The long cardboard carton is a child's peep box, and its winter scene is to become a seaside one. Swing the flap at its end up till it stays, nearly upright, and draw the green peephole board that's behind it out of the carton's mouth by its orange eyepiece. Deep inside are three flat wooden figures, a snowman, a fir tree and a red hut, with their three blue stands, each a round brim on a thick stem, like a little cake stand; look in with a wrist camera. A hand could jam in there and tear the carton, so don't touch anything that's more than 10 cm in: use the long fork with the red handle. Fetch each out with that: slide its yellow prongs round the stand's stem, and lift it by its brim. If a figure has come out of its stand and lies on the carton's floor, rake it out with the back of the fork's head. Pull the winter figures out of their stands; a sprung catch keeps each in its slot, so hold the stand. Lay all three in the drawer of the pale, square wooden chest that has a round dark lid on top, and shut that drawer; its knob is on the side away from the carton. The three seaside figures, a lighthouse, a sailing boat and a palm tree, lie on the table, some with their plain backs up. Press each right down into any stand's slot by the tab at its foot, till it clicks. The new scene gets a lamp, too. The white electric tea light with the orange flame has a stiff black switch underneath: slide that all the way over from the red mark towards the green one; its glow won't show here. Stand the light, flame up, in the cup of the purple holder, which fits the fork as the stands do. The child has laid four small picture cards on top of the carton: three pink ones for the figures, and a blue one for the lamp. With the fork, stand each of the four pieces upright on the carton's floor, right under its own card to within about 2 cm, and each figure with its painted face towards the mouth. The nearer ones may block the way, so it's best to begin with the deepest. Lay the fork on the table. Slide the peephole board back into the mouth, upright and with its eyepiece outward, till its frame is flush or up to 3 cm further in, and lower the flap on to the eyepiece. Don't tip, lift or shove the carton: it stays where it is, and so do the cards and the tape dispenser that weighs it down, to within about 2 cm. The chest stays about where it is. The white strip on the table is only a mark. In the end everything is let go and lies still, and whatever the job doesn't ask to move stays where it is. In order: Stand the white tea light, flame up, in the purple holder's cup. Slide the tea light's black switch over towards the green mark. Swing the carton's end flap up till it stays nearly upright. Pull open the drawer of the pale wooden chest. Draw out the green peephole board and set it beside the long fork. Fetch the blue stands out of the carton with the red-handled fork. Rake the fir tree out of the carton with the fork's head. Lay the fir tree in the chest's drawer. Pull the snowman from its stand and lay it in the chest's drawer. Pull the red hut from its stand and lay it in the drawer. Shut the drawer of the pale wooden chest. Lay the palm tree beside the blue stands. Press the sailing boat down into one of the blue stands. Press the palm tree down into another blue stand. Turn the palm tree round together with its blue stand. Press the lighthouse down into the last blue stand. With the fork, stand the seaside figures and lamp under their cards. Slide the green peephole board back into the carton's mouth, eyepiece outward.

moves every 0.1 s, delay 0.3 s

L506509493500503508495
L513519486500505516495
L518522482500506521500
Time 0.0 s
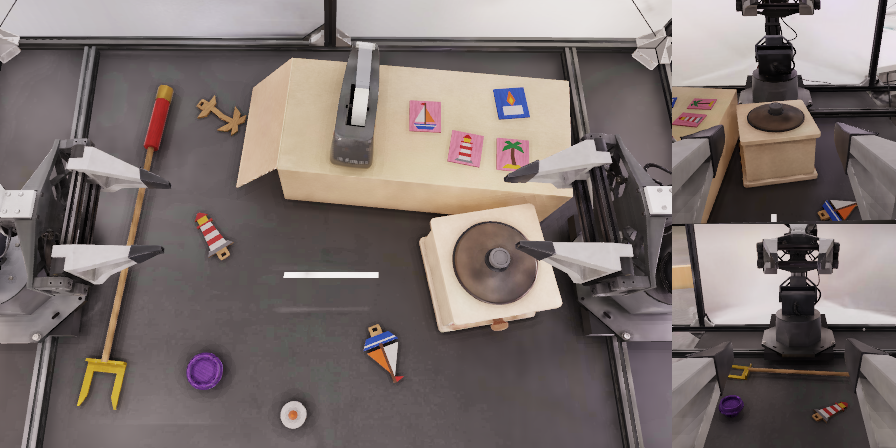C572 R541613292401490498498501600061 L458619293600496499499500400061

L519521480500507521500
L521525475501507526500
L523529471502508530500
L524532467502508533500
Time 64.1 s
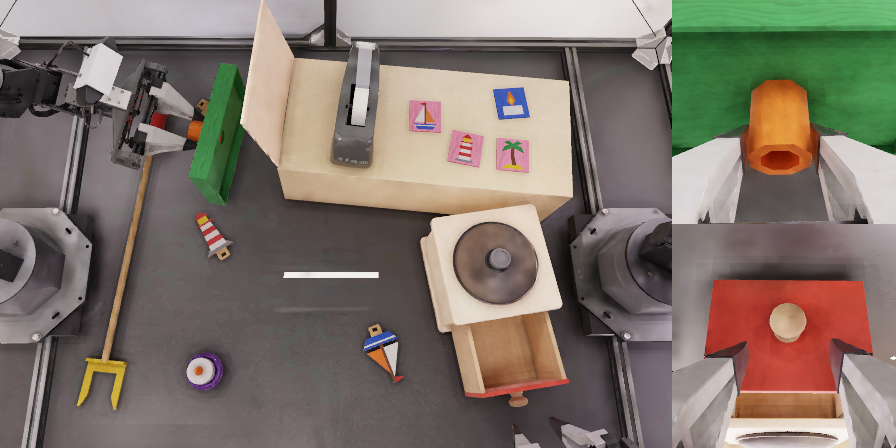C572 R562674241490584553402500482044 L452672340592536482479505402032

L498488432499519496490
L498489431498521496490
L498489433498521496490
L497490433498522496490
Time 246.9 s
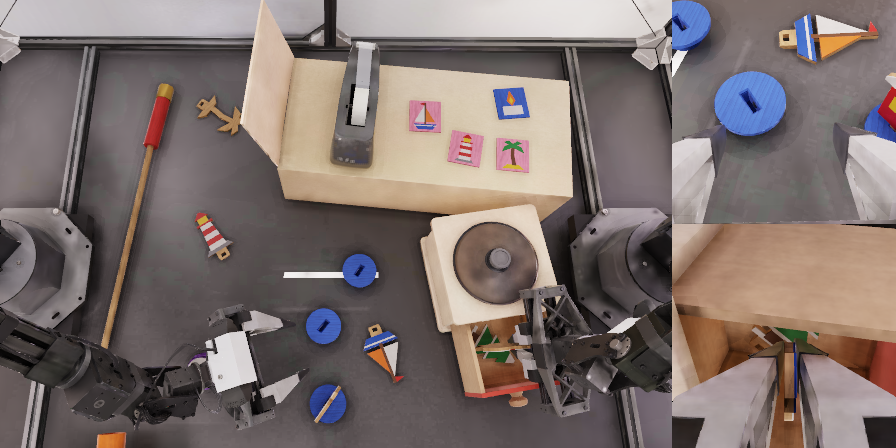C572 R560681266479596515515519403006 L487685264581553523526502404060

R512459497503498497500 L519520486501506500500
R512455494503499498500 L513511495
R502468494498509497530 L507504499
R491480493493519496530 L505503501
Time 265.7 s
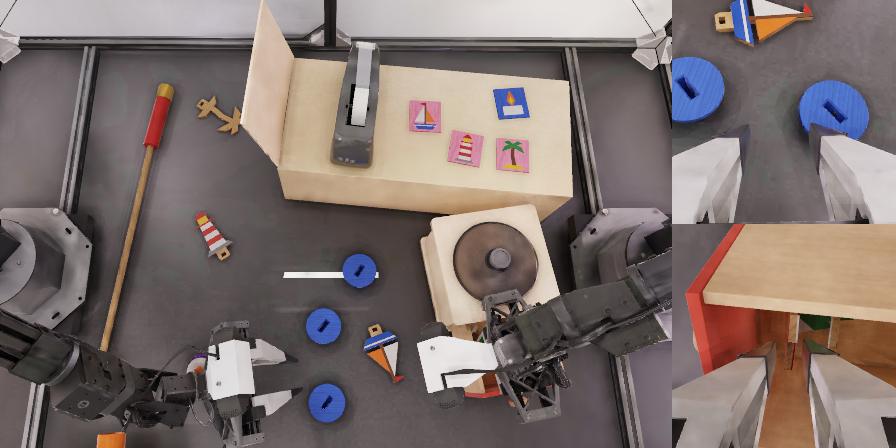C572 R558679261518598491482512598015 L487684257581558511519491402033

R497481490507475501486 L467506567485464509500
R502499481510466500500 L465507565484464508500
R504509478511464499500 L465507563484464507500
R505514477511464498500 L465508561485464507500
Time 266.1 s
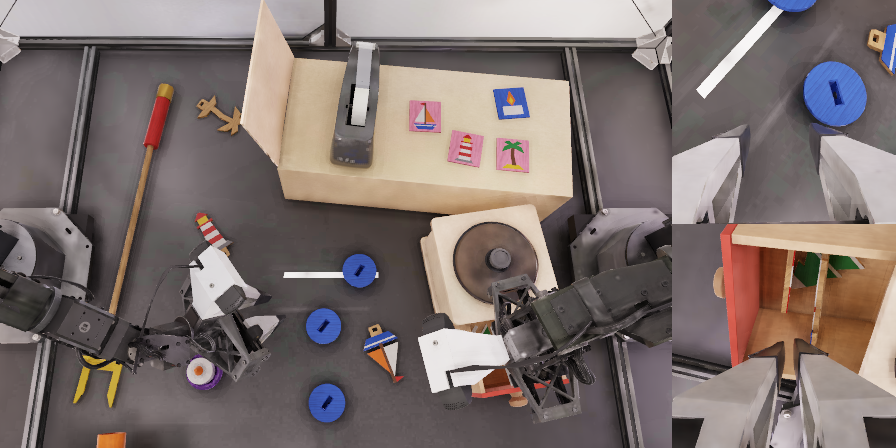C572 R556663263519598493479511597005 L479683280566570529558478422033

R504515477511464498500 L465508559485464507500
R504517478511464498500 L466507557485464506500
R504517478511463499500 L467507556485463505500
R504519478511464499500 L471505555485463504500
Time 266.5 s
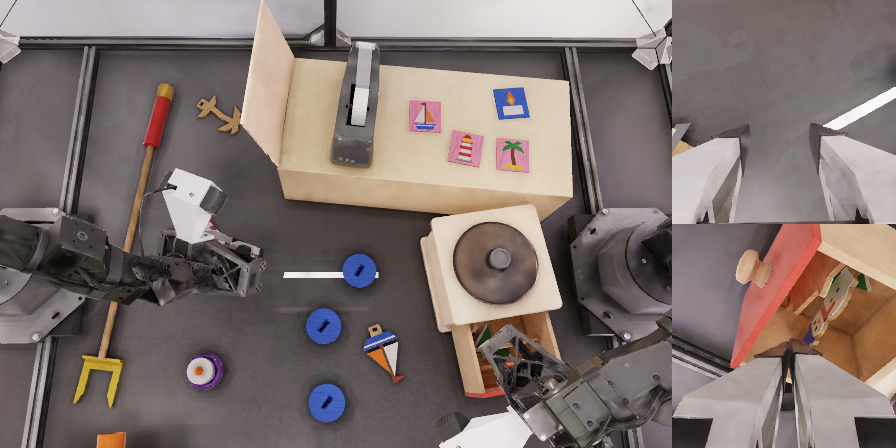C572 R558665254520597515436501577000 L467683305543581539589471464033

R503521479511464499500 L475502555485463503500
R502525481511464498500 L478501555484464503500
R502527482512464498500 L480501555483464503500
R502529486512464498500 L483501555482464503500
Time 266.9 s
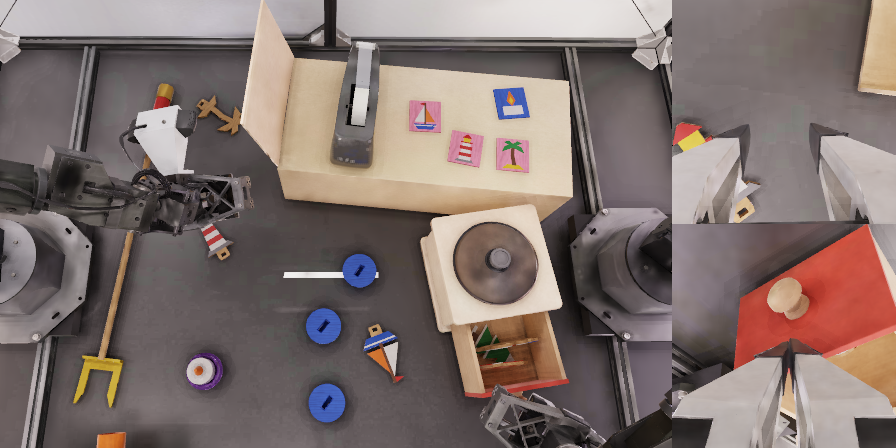C572 R561672247512593535409496541000 L457684324521590538596473510033

R501530488512464498500 L486500557482464502500
R500520493508477499500 L490499559480466502500
R499509498504489500500 L493498562478467501500
R498502502502497500500 L496516548482475501500
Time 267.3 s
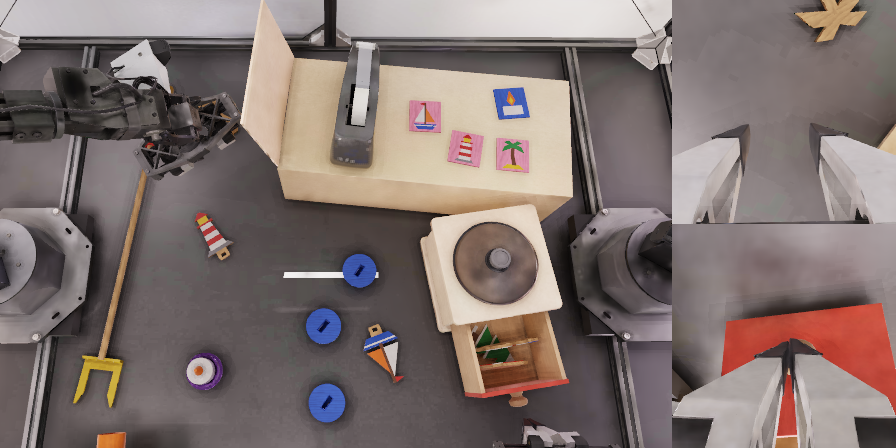C572 R562681241499587549400498503000 L451682340507596528585480548033

R498501503 L497535534487482501500
R498501503 L500531516493491500500
R498500502 L501519506496496500500
R498500503 L500508503
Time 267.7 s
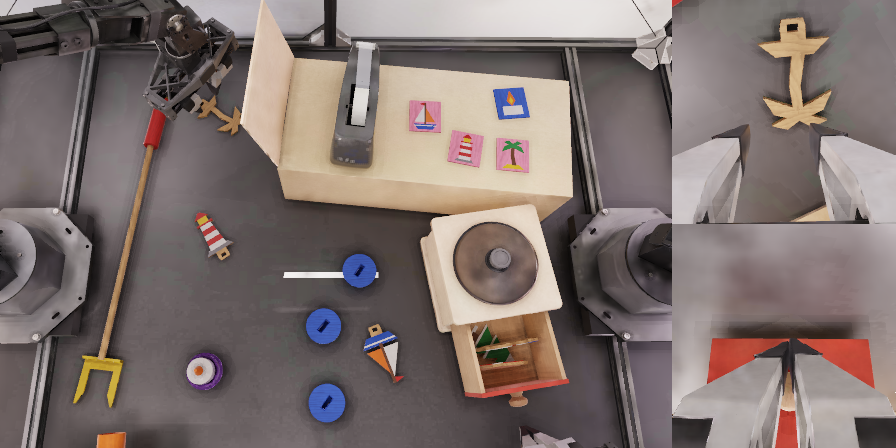C572 R563686239490584553402500483000 L449683361498600504558498581033

R497499503 L500506502
R498499503 L499506502
R499499502 L499506502
R499499502 L498505502
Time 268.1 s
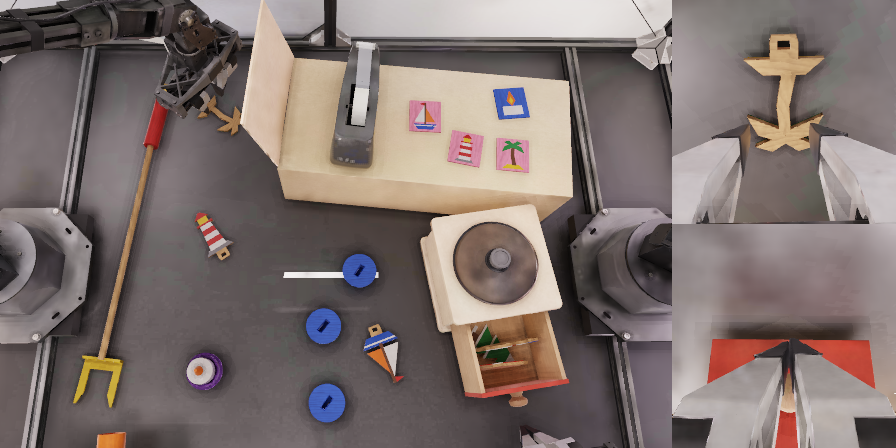C572 R563686239490584553402500482000 L449688364498600500554501584033

R498499502 L498505501
R498499502 L498505501
L498505501
L498505502
L498505501
L498505502
L498505501
L498505501
L498505502
L498505501
L498505501
L498505501
L498505501
L498505502
L498505501
L498505501
L498505501
L498506501
R498500511 L498511502
R496500523 L497517502
R494499531 L497520502
R494499533 L496523500
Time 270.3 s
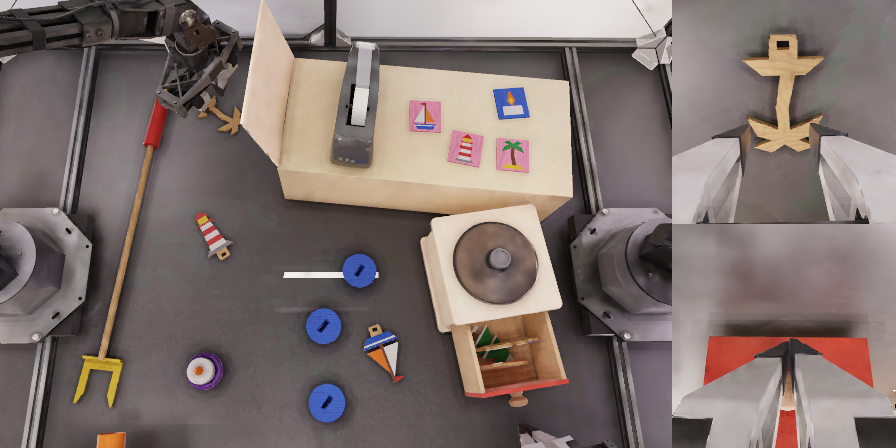C572 R562686240490584554402500482000 L449688364498600500554501584033

R494500532 L495523498
R494500533 L494521498499498501500
R494500533 L495519497
R494501531 L494518497
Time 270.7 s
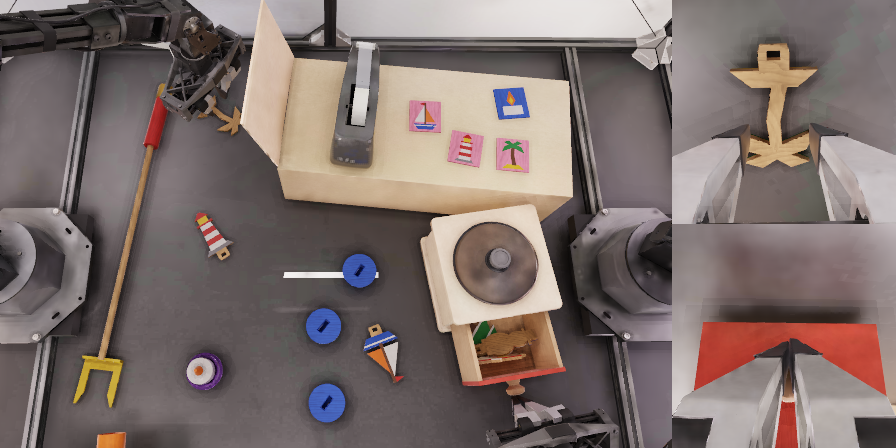C572 R561686248490584554402500482000 L450692365499600501554500584033

R496501522 L494515497
R497501518 L494514497498499502500
R497501517 L495513498
R497501516 L494513497
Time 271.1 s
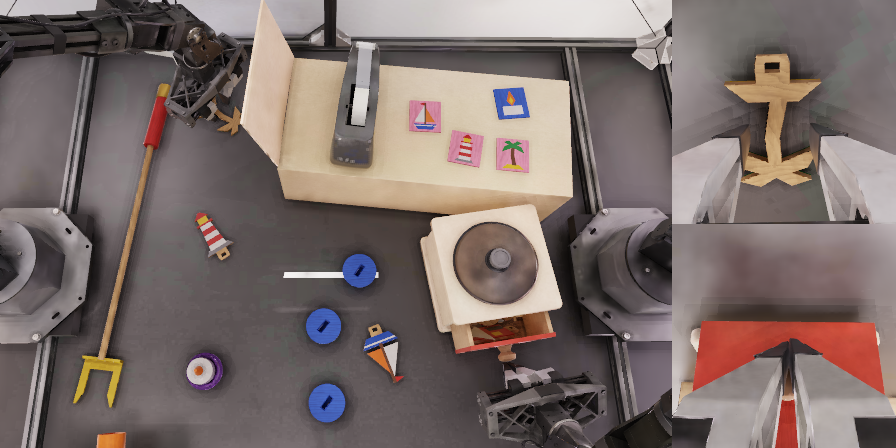C572 R559685260490584553402500482000 L450697365500600501554499584033

R498501511 L495510499
R499501509 L495510498
R499502509 L495510498
R499502510 L495510498
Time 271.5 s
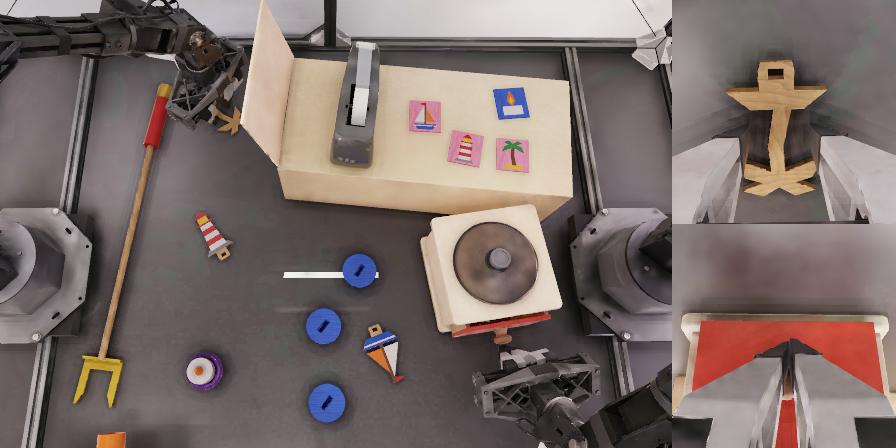C572 R558685266490584553402499482000 L450699365499600500554500584033

R499502509 L495510499499499501467
R499502509 L495510498499499501467
R499502510 L494511498499499502480
R499502507 L493508498499498502492
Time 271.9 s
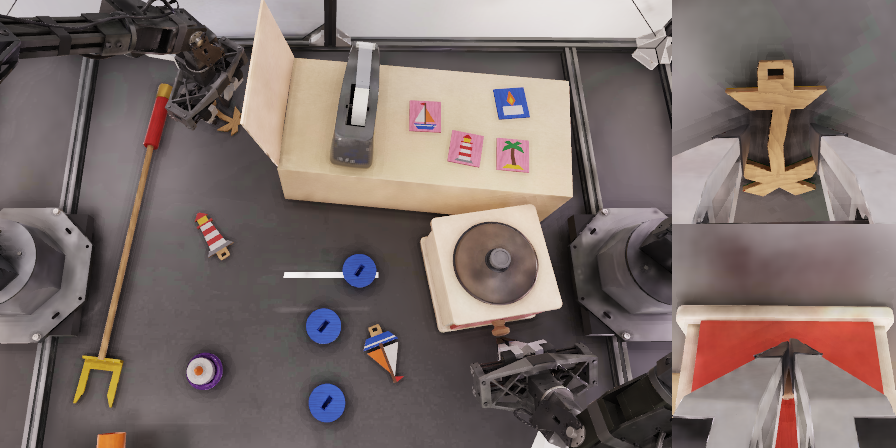C572 R558685268490584553402499482000 L450699365499600500554500584033

R499502504 L494508497499498502492
R500502505 L494508497498499501493
R500502505 L494508496
R499502504 L494507497
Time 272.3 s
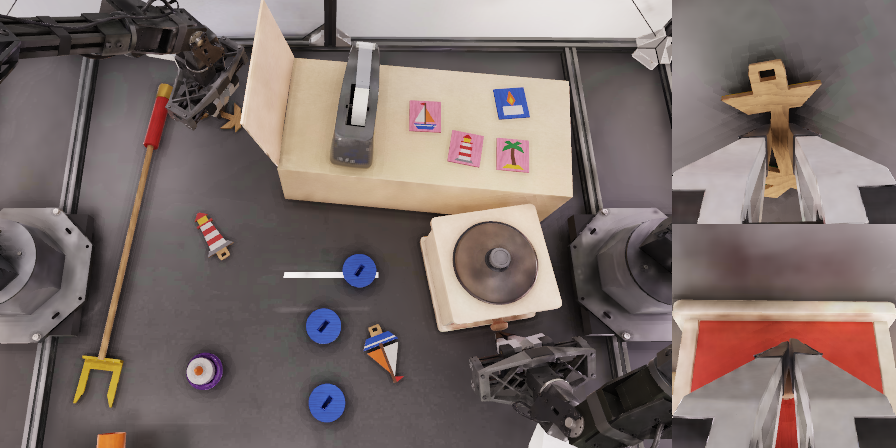C572 R557685270489584553402499481000 L450699365499600501554500584008

R499502504 L494508497
R499501504 L494508497
R500502505 L494508496
R500502504 L494507497
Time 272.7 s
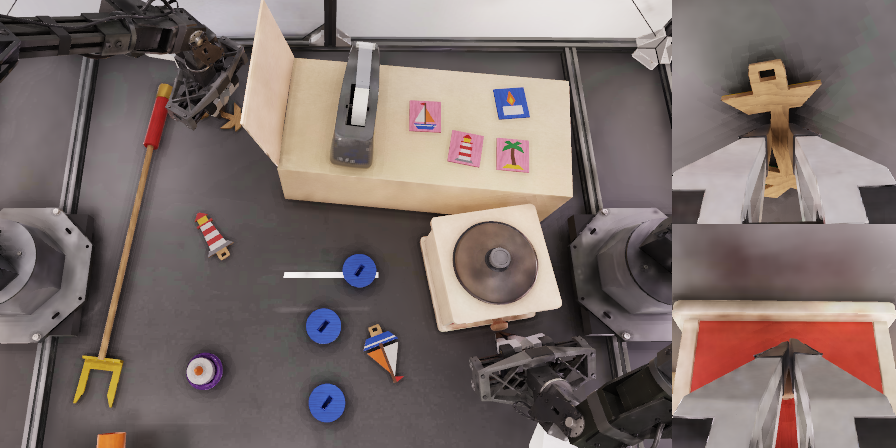C572 R557685270489584553402499481000 L450699365499600500554500584008

R499501505 L494507497
R499502505 L494508496
R499502504 L494508497
R500502504 L495507497
R500502504 L495507497
R500502504 L494508497
R500502504 L494507497
R500502504 L494508496
R500502504 L494508496
R500502504 L494508497
R500502504 L494508496
R500502504 L494508496
R500502504 L494507497
R500502504 L494507497
R500502504 L494507497
R500501503 L494507497
R500501503 L494508497
R501502502 L494507497
R501502503 L495507497
R503488489 L494488489499505502493
R505475476 L494470481500511502493
R500466476494508506500 L498469463501522501493
R495464481487516511500 L503479447502531499493
R490467493482523516500 L505492434501536499493
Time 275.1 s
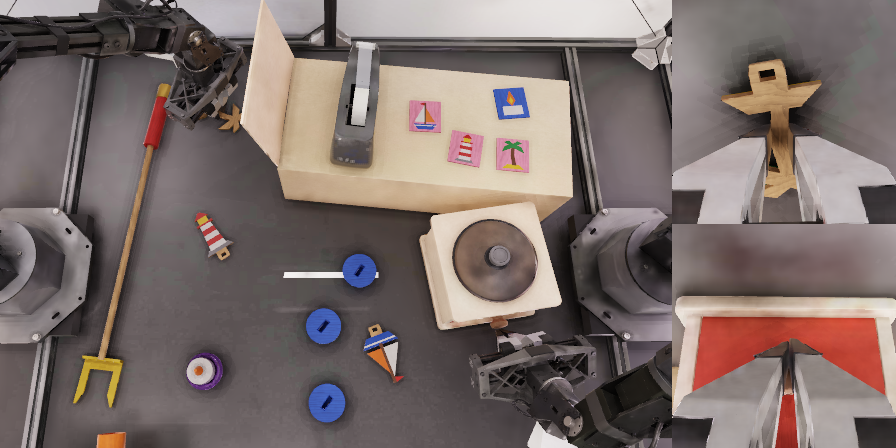C572 R558683270491583554401500483000 L449697364499600500556501583008

R488471500481526517500 L505495430501536499493
R487473504481527517500 L502498430501536499493
R488475506481527517500 L500500429501536498493
R489475507481527516500 L497503433502535498493
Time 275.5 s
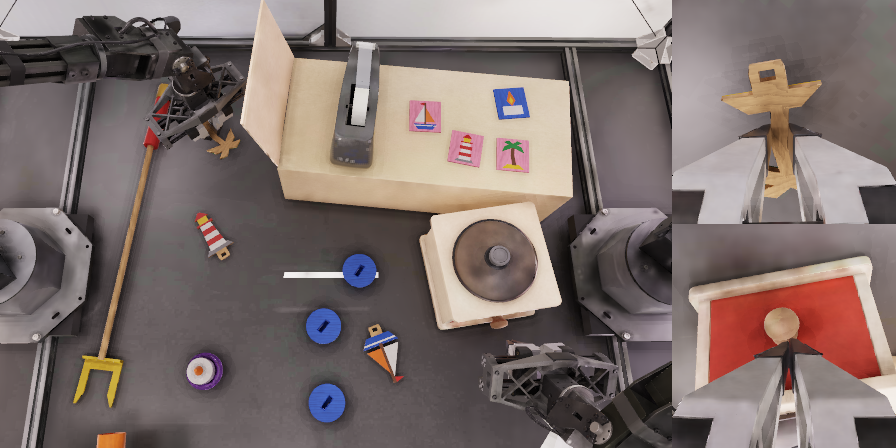C572 R557672267489589545401486503000 L450689347500600502582498557008

R489476508481526516500 L495504435502535498493
R490476508481526516500 L494505441502536498493
R490476508481527516500 L494507445502536499493
R490475509480527516500 L497507452502536499493
